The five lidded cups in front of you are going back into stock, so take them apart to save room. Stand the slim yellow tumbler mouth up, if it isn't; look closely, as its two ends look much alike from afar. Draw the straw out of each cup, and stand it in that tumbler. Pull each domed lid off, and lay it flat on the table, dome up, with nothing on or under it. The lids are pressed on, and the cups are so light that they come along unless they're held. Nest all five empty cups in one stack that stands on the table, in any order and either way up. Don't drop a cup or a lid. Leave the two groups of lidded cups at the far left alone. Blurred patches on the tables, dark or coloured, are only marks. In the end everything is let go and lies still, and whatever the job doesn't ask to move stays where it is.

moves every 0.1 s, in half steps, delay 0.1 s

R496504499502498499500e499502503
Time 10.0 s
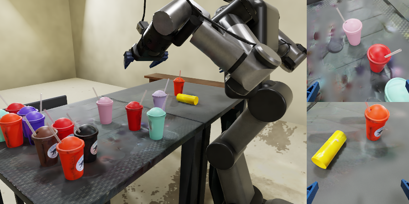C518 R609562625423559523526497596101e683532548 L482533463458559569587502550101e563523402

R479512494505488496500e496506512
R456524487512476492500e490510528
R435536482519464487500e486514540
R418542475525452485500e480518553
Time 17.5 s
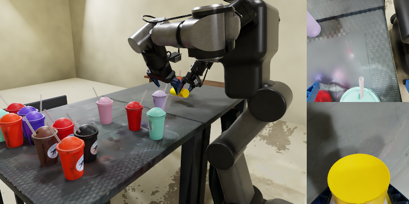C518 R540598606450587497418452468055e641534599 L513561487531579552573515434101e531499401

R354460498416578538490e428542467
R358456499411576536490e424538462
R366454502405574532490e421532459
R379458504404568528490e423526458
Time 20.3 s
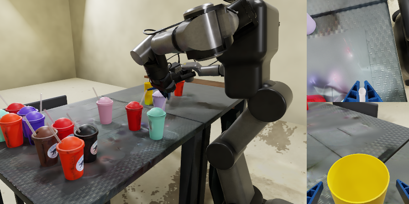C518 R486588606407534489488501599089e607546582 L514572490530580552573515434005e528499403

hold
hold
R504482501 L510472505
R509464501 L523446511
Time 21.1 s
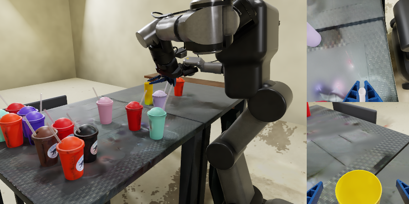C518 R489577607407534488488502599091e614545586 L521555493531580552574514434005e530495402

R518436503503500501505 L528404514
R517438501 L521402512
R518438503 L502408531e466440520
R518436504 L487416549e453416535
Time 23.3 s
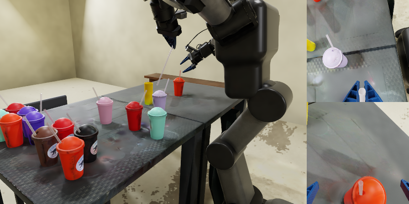C518 R547561643426563523493459591100e654534595 L521518515531580552573515433005e515466418

hold
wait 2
L498498501502498499495e501502497
L489494504504494499495e501506496
L479490507505490496495e502510493
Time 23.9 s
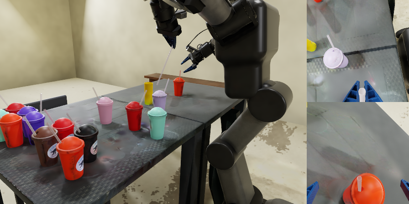C518 R548561643426563523493459591100e654533595 L520518515531579552573515434005e515466417

L466484511509484495495e501516491
L456476514515480493495e502524487
L447472518518478492495e501530485
L439470518520474491495e498534488
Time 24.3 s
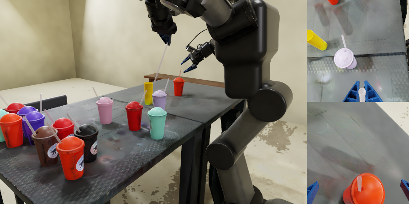C518 R548561643426563523493459591100e654533595 L513514518527574562581517444005e515470416

L433468520522472489495e496540489
L429468521522472484495e492544494
L425470523523472482495e487548498
L424474525525472479495e484554503
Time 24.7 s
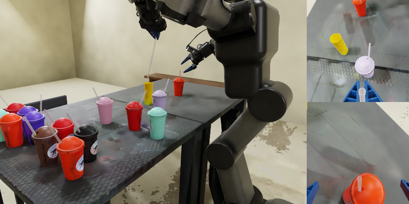C518 R548561643426563523493459591100e654533595 L499508522520561577592515464005e514478414

L425480529525474475495e480558511
L430488536525478473495e473558521
L435496545522480472495e468558532
L443504557520484470495e464554544
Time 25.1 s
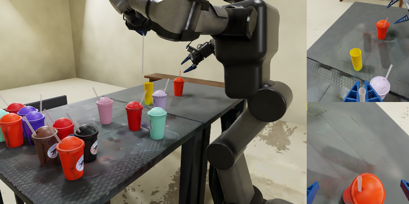C518 R548561643426563523493459591100e654533595 L484504529515543589598502483005e510489417

L451510569517488469495e461550555
L464518582513492468495e459544566
L476524594508496472495e458534577
L490528604503500476495e459524585
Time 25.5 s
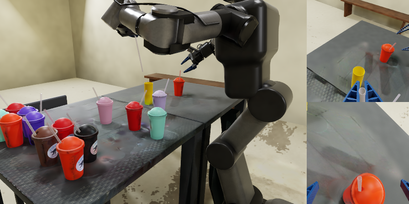C518 R548561643426563523493459591100e654533595 L475506544515530594598481491005e502498429

L504532613499502477495e463514592
L518534616494504483495e467504597
L526534618490504489495e472494600
L534532615487506494495e478484600
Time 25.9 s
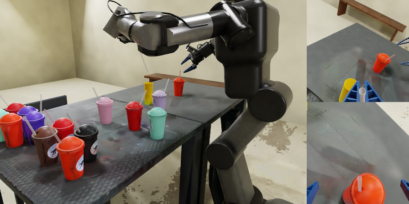C518 R548561643426563523493459591100e654533595 L476513567520530593594466491005e495500447

L539532611487506498495e485474602
L538530603484504503495e494466597
L535526594482504508495e501460592
L530520585484504514495e506456589
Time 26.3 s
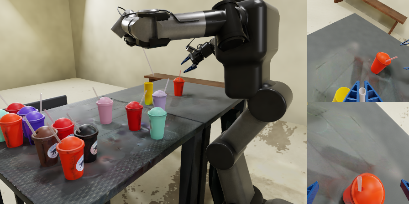C518 R548561643426563523493459591100e654533595 L482520588522539589593465492005e493495466

L525514574485502518495e511456578
L517510564485500520495e516456568
L510504556488500521495e518456561
L504500545490498520495e520458553
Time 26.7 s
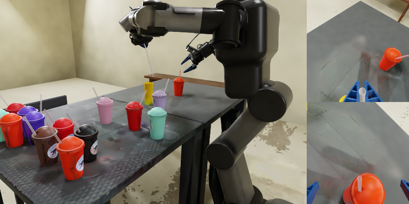C518 R548561643426563523493459591100e654533595 L486523602517551584597476495005e495486482

L502494537492498520495e521462544
L500492532493498517495e519468538
L498492526496498514495e516476530
L497494518497500511495e513482521
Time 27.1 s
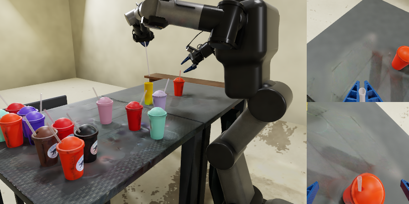C518 R548561643426563523493459591100e654533595 L486521610509557582599488498005e499479490

L499496509498500507495e508490512
L501498504e504498505
L503502503
L505504503
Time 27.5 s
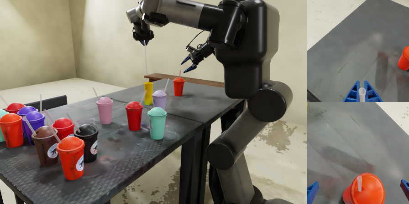C518 R548561643426563523493459591100e654533595 L485520611506558581600492499005e500477493

L504504501
L504504501
L504504501
L504504501
hold
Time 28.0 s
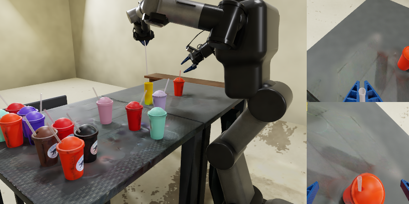C518 R548561643426563523493459591100e654533595 L485521611506558581600492498005e500477493

hold
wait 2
L500512500
L500524500
L499532498
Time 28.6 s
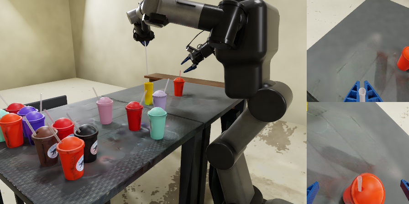C518 R548561643426563523493459591100e654533595 L485522611506558581600492498005e500478493

L499532498
L499532498
L500532500
L499534498
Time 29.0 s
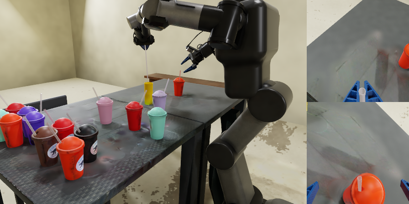C518 R548561643426563523493459591100e654533595 L485528611506558581600492498005e500480493

L499528498
L499528498
L500528500
L499532498
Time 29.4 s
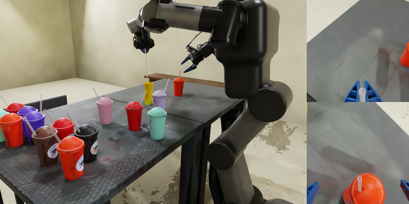C518 R548561643426563523493459591100e654533595 L485533612506558581600492498005e499483493

L499532498
L499532498
L499534498
L499534498
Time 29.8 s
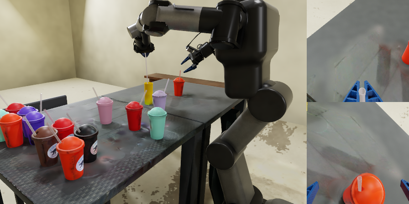C518 R548561643426563523493459591100e654533595 L486539611506558581600492498005e499486493

L497526499
L496524499
L496528499
L497532499
